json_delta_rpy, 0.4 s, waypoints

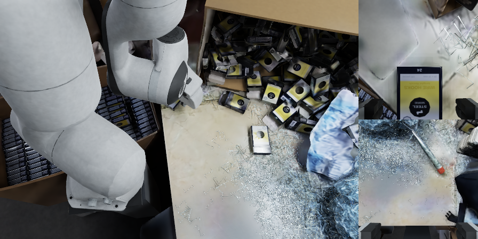R 322 -186 292, -4 -1 -100, 1 -100 1, 78. L 188 417 37, 0 0 -100, 72 -70 0, 78. Camera 153 12 749, 6 41 -91, 99 -14 0

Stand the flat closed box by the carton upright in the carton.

{"left": {"position": {"x": -18.4, "y": 21.7, "z": 18.2}, "rotation": {"roll": -15.0, "pitch": -3.1, "yaw": 24.3}}}
